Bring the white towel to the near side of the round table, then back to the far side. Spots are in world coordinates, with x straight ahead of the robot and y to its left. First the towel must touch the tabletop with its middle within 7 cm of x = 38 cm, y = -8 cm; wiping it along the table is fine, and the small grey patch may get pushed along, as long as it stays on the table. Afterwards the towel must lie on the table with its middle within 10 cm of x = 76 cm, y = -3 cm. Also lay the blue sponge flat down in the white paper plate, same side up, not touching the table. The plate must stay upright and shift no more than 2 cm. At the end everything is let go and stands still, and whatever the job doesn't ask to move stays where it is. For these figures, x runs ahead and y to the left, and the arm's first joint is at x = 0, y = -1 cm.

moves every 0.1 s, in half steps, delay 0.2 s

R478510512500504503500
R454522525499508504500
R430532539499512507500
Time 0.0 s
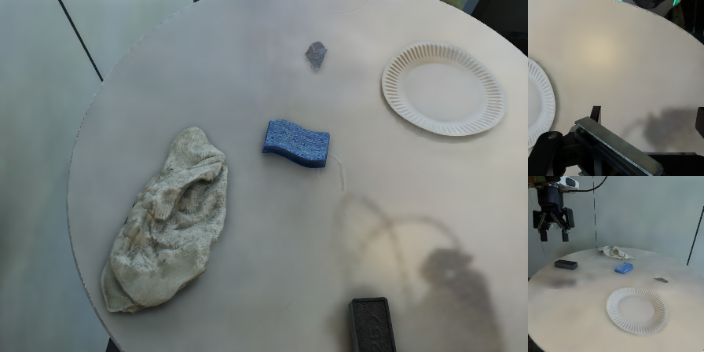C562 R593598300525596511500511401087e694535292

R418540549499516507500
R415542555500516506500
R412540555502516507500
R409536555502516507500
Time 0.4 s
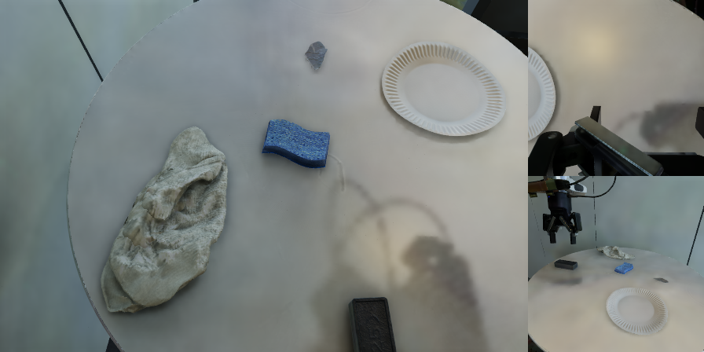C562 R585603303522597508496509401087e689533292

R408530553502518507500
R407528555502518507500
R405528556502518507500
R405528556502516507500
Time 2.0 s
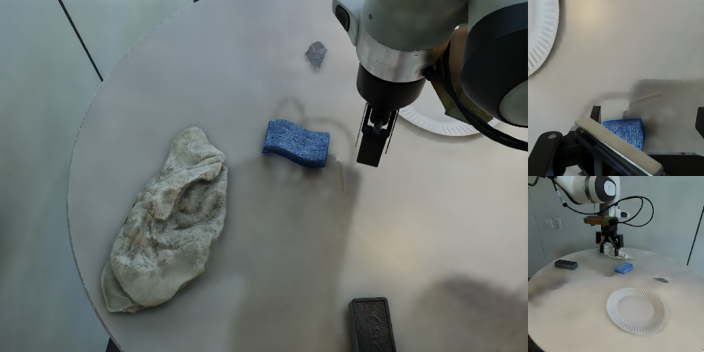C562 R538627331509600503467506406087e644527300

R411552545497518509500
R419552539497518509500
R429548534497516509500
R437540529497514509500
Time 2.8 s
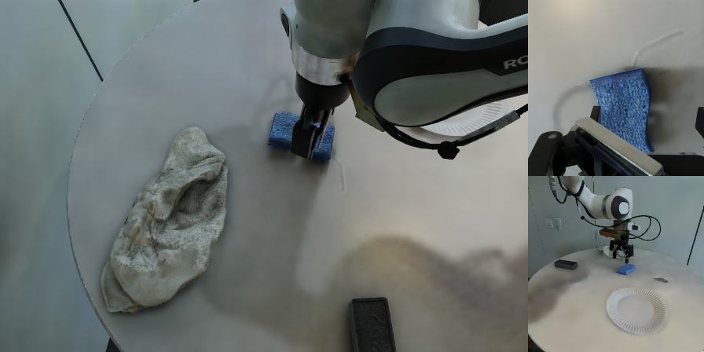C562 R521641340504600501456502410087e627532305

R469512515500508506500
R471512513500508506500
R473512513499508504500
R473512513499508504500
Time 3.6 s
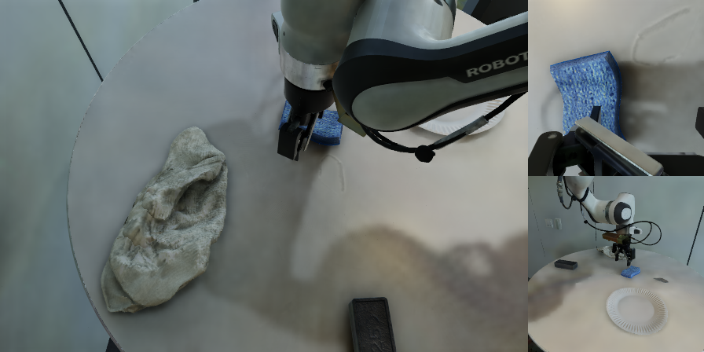C562 R518646342502600501453502412087e622534307

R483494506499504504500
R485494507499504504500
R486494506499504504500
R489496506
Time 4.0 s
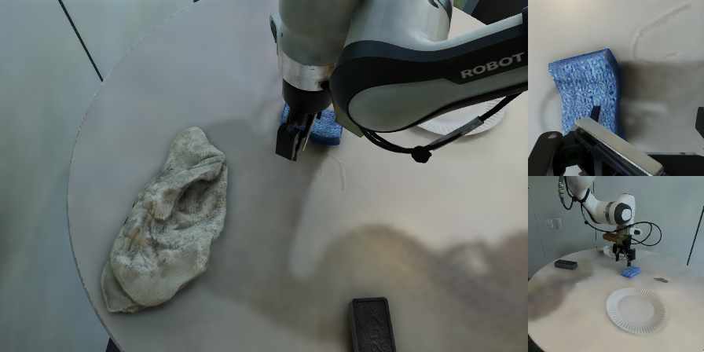C562 R517646342502600500453501412087e622535307

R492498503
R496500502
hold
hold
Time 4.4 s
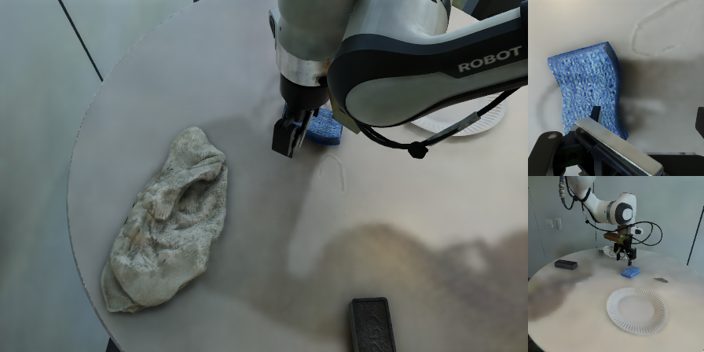C562 R516645343500600500451500413087e621535307

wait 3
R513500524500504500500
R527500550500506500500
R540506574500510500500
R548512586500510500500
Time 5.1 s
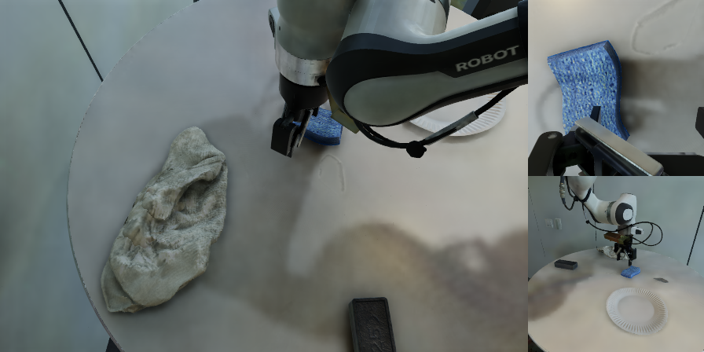C562 R516646345500600500450500413087e621535308

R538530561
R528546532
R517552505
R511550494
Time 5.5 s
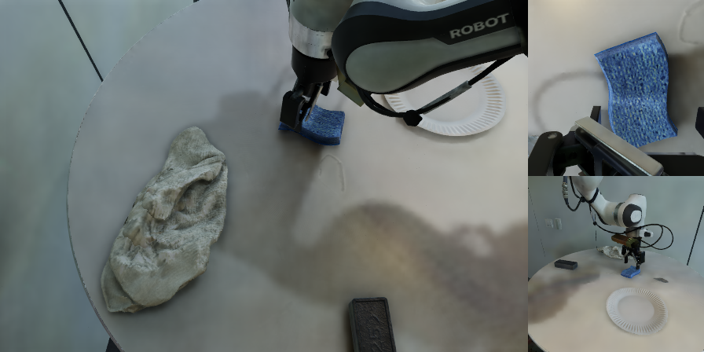C562 R521647356500600500444501417087e622535310

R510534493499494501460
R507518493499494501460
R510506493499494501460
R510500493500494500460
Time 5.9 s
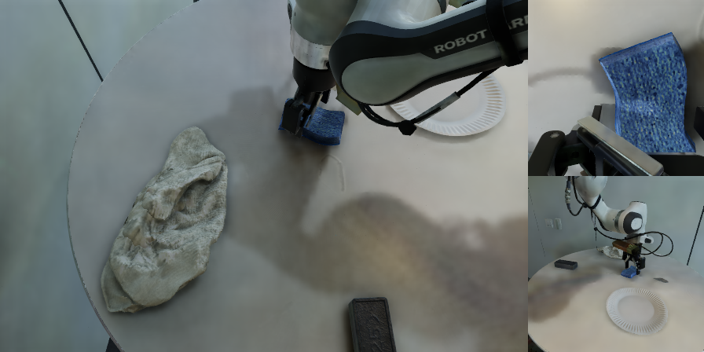C562 R521654357500600500443500418075e620537311

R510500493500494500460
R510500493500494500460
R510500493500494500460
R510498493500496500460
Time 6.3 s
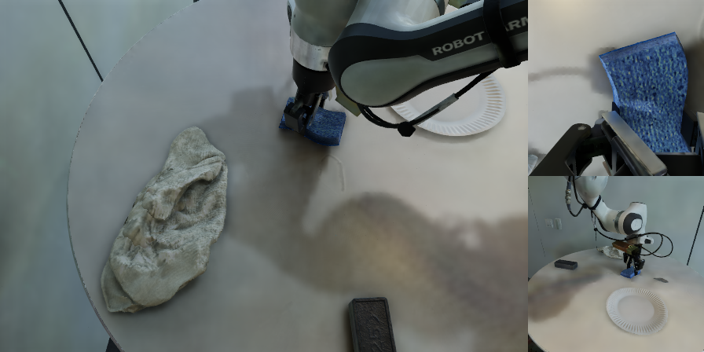C562 R521654357500600500444500417055e619537311

R511498494500496500460
R510498496
R508498497
R506498500
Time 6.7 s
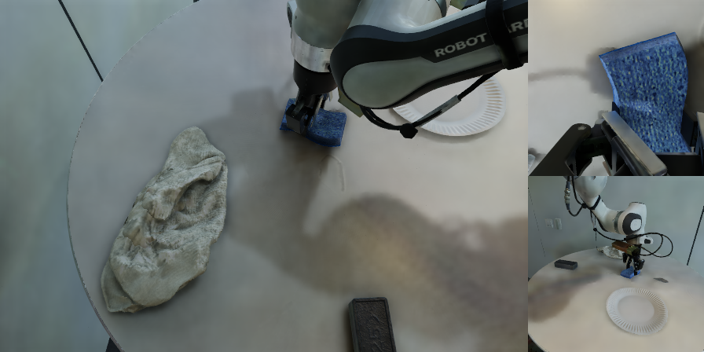C562 R522654356500600500446500416055e620536311

hold
R499470504
R497442503
R497416503
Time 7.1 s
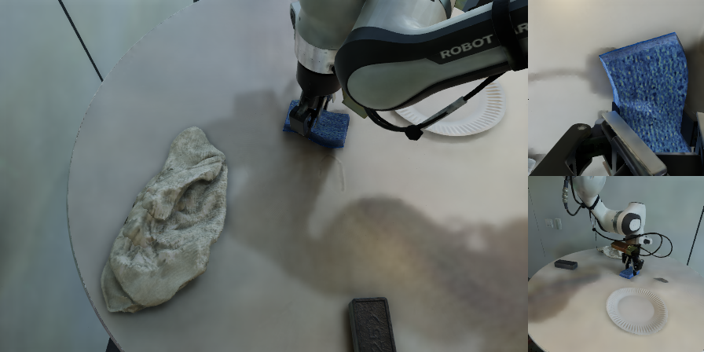C562 R523654355500600500446500416055e621536310

R499396501
R499416501
R500446503
R499476504
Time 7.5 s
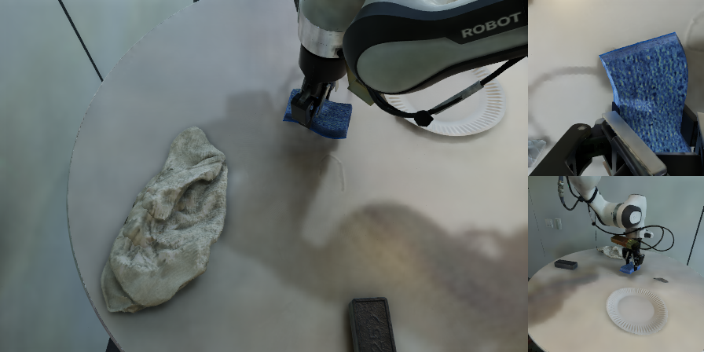C562 R523645355498600500446499416055e624534309

R497494506
R497498506500502494490
R497498506500502494490
R494498506
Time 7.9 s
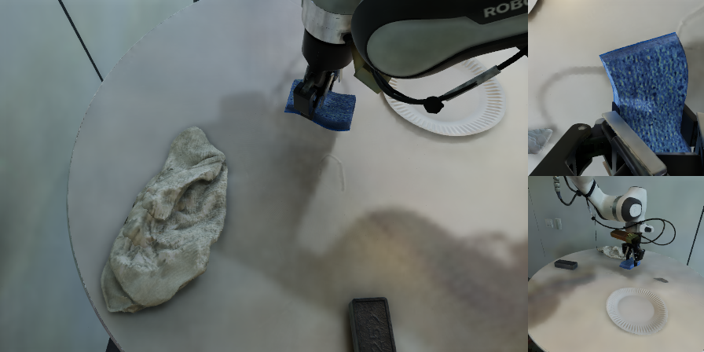C562 R523640355498600500446499416055e627533308

R492498509
R490500507
R493502507
R496502504
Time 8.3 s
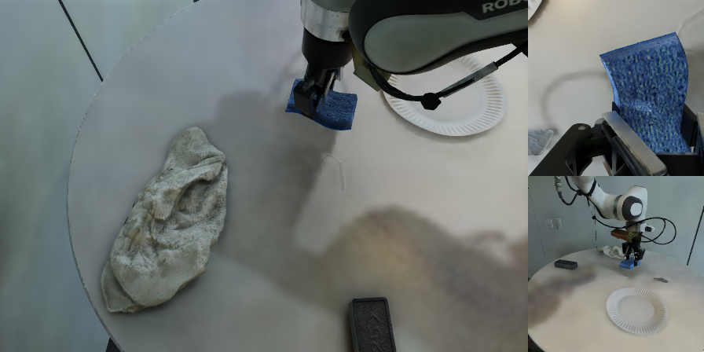C562 R523639355500600499446499416055e626533309

hold
hold
hold
hold
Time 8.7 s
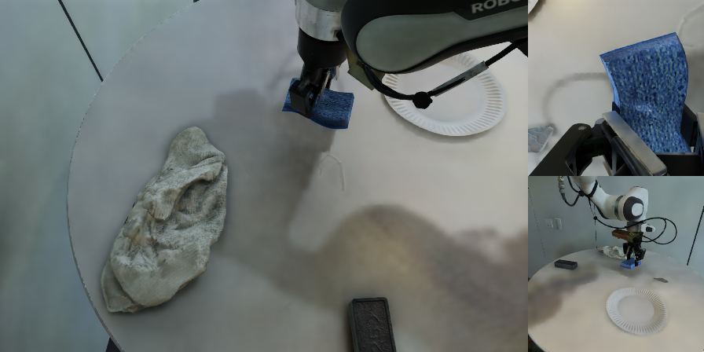C562 R522640356500600500446500416055e625534309

R503498497
R503498497
R503498497
R503498497
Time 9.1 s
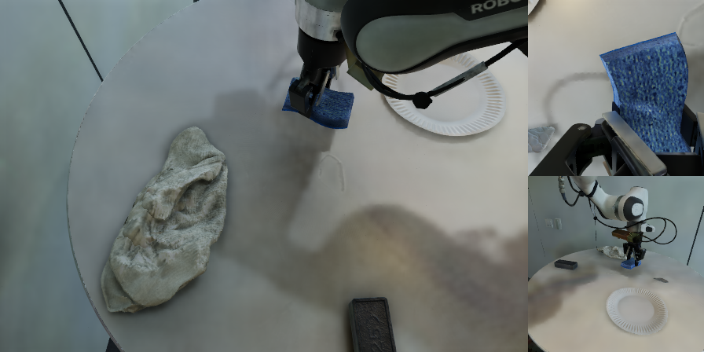C562 R522640356500600500446501416055e626533309

R503498497
R503498497
R533498506500492500490
R560498515500484500490
R558498514499484501490
R578498519499480501490
R590498522499476501490
R601500524499470504490
R580500518499476504490
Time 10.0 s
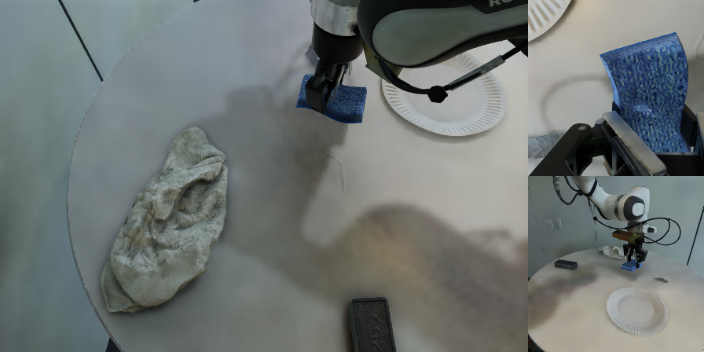C562 R531640359502600500451501413055e630532308

R581500519500476506490
R583500520502474507490
R591502523502470507490
R575502519500476508490
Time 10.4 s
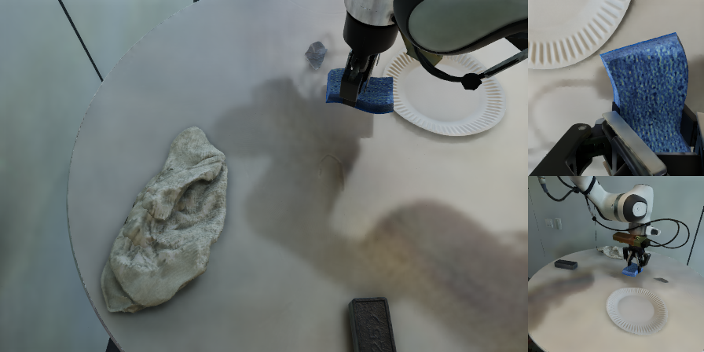C562 R541639362503600499459501409055e636530307

R578502519500476508490
R581500522500474508490
R590502525502470507490
R571502521503476508490
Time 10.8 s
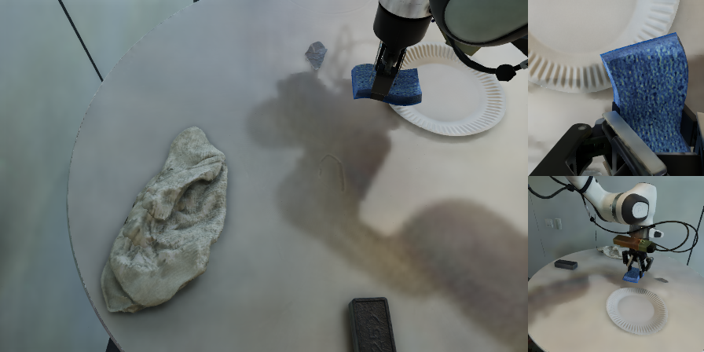C562 R553640365504600499469500405055e644528306

R574502521503474508490
R578500519502472510490
R588502523500470508490
R571500521500476508490
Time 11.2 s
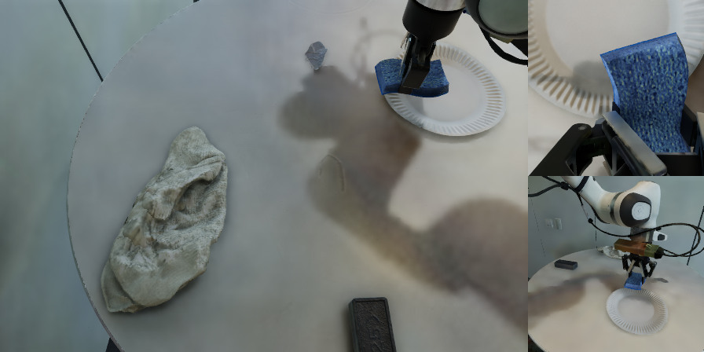C562 R565640369504600499481500402055e652527304

R574504521503476508490
R574508521503472508490
R577512521503470508490
R554510516502478510490
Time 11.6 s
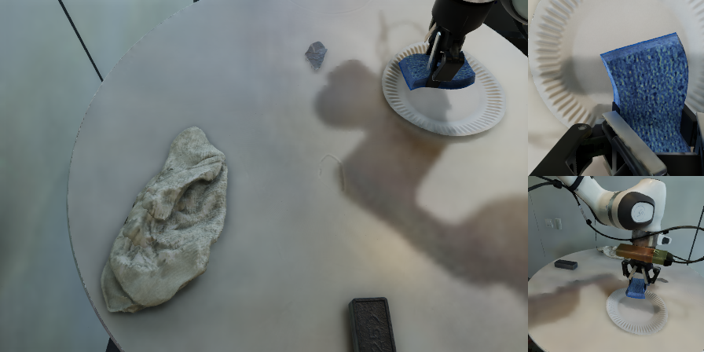C562 R575640372504600499489499401055e658526302

R534522510502484510490
R516534504503490508490
R507542504504492507490
R506544506503494506490
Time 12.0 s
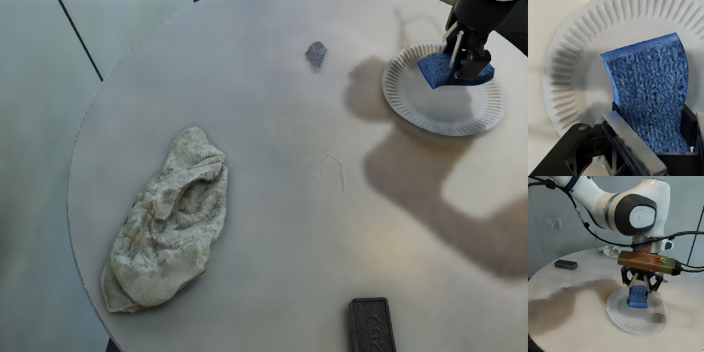C562 R584642374503600498498499400054e662526301

R503538508503494506490
R502534513503494506490
R499532513503494506490
R499530513503494506490
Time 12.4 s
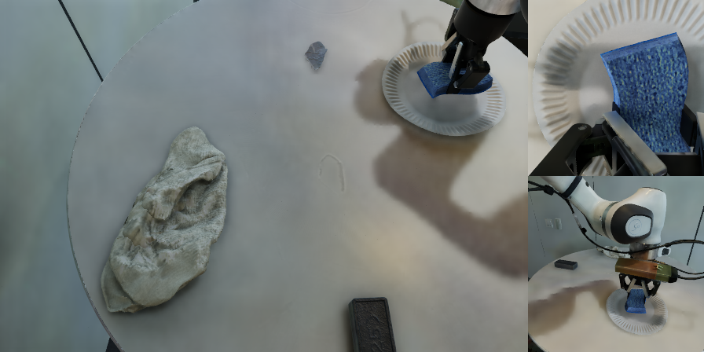C562 R585646373502600499498499400054e662526302

R499530513503494506490
R499530513503496506490
R497528511502496504490
R497522511502496504533
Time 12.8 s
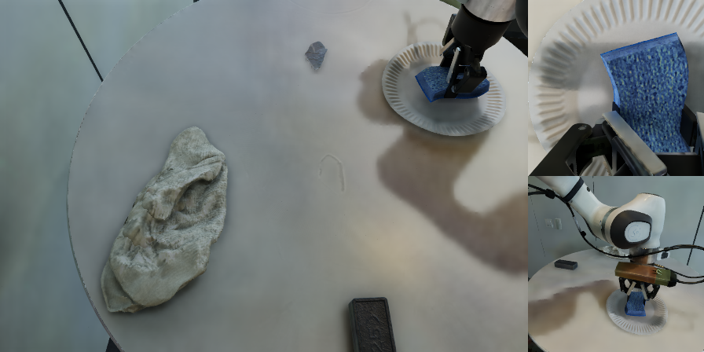C562 R585649374502600499499499400054e661526302

R497516511503496506533
R496512513502496507533
R497510511502496507526
R499510507500496506518
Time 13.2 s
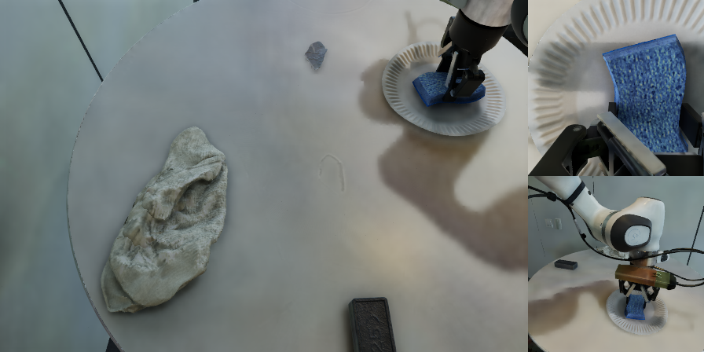C562 R585651374502600500499500400070e659526303

R499508504500498503509
R497504500
hold
hold
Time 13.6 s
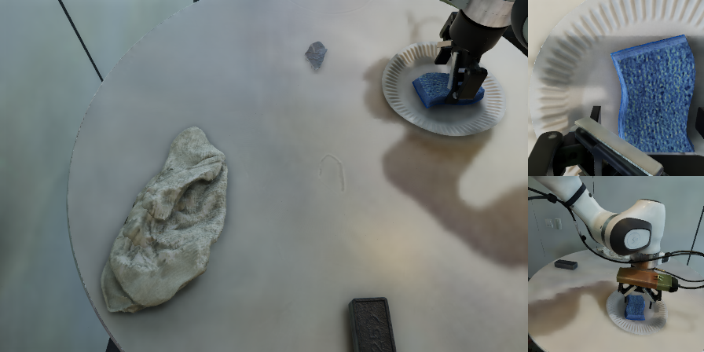C562 R585652375501600500501500400087e659527303

hold
hold
hold
hold
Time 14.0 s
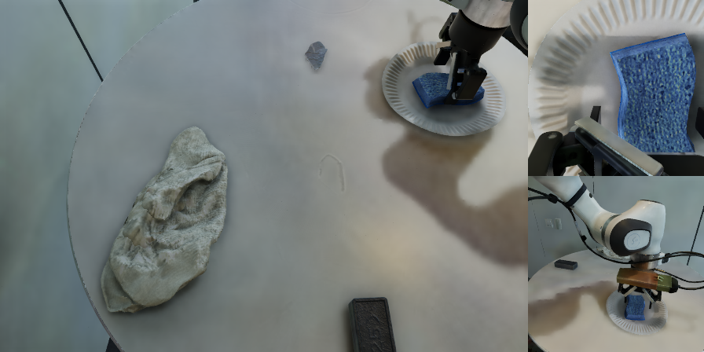C562 R585652375500600500500500400087e659527303

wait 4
R500470500500498500500
R500442500500496500500
R493400496500482500500
R488368489499470499500
R467388471499466499500
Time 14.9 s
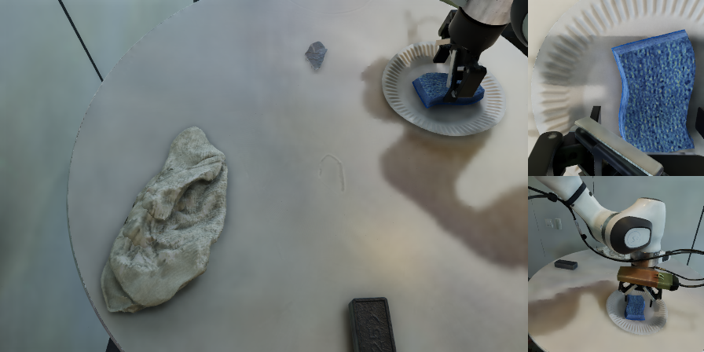C562 R584650375500600500502500400087e660527303

R447420458499466499500
R433458445499468499500
R425484443498470496500
R421496444497472494500
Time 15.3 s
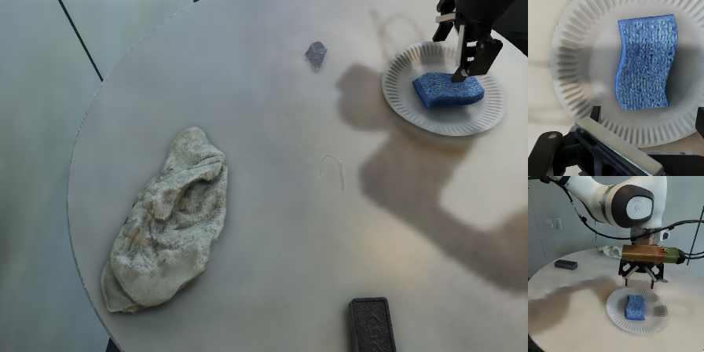C562 R576634372498600501519502402087e664527300

R418500450497472494500
R440500468497480494500
R438502469497482494500
R434500468497480494500
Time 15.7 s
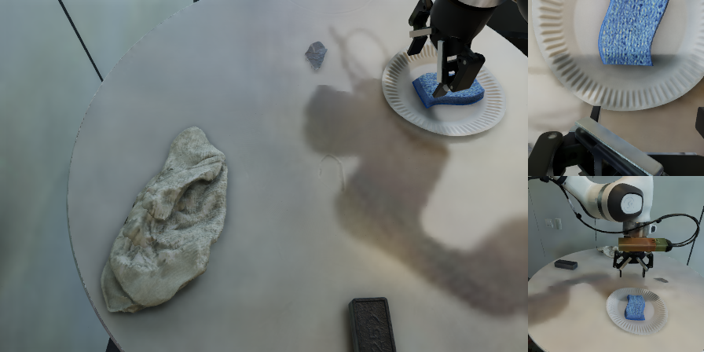C562 R565634363498600501532502405087e661526301

R423498460498476496500
R438498469498482496500
R435500466498482496500
R431500465498480496500
